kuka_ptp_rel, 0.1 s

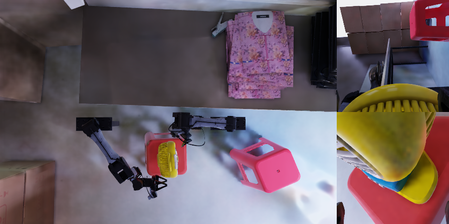R joints 87 172 41 81 -51 -10, -116 -112 -190, -76 44 -48, 65 59 -48, 98. L joints -147 189 110 82 -55 96, -387 -21 -130, -2 -100 3, 6 -3 -100, 97. Camera 10 5 1487, 4 -3 -100, 0 -100 3

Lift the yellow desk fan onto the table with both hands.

R: PTP_REL {A1 -0.29, A2 0.00, A3 0.28, A4 0.11, A5 -0.99, A6 0.14}
L: PTP_REL {A1 -0.02, A2 0.87, A3 1.41, A4 0.06, A5 -0.28, A6 0.99}
L: GRIP(98.2)
